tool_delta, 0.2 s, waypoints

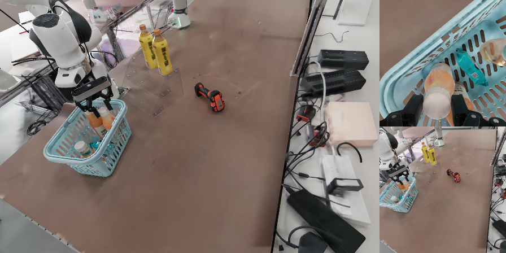R -418 526 576, 0 100 1, -76 1 -65, 39. Camera 718, -8 75 65, 99 11 0

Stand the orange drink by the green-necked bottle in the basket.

R500500500500500500461
